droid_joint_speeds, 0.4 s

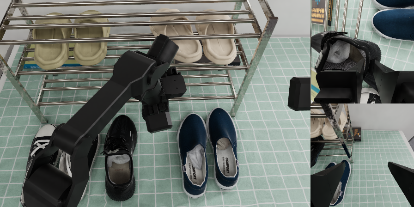R joints 0 72 83 -52 1 0, 349 -301 316, 75 -2 -66, -1 -100 1, 86. L joints -32 123 118 -63 -4 49, 435 43 158, 35 -14 -92, -93 -19 -33, 11. Camera 8 58 746, 58 -2 -81, -3 -100 0

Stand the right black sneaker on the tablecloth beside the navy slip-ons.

[0.00, 0.00, 0.00, 0.00, 0.00, 0.00, 0.00, -0.30, -0.73, -1.02, 0.27, -0.10, -0.28, 1.00]
